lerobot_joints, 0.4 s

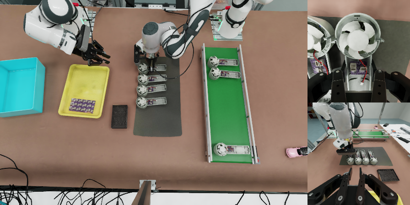R joints 21 -14 3 -150 70 135 -119, 387 -214 238, 1 75 -66, 100 -2 0, 29. L joints -41 32 -17 -113 16 143 18, 319 6 33, 0 0 -100, -100 -4 0, 43. Camera 885 23 1039, -32 0 -95, -2 100 1
{"right_j1.pos": 20.9, "right_j2.pos": -13.5, "right_j3.pos": 2.8, "right_j4.pos": -149.6, "right_j5.pos": 69.8, "right_j6.pos": 134.8, "right_j7.pos": -118.8, "right_grip.pos": 33, "left_j1.pos": -40.6, "left_j2.pos": 32.1, "left_j3.pos": -17.2, "left_j4.pos": -113.5, "left_j5.pos": 16.4, "left_j6.pos": 143.4, "left_j7.pos": 18.0, "left_grip.pos": 48}

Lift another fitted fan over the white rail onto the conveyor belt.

{"right_j1.pos": 20.9, "right_j2.pos": -13.5, "right_j3.pos": 2.8, "right_j4.pos": -149.6, "right_j5.pos": 69.8, "right_j6.pos": 134.8, "right_j7.pos": -118.8, "right_grip.pos": 33, "left_j1.pos": -34.1, "left_j2.pos": 16.3, "left_j3.pos": -21.1, "left_j4.pos": -118.6, "left_j5.pos": 9.0, "left_j6.pos": 133.1, "left_j7.pos": 25.8, "left_grip.pos": 3}
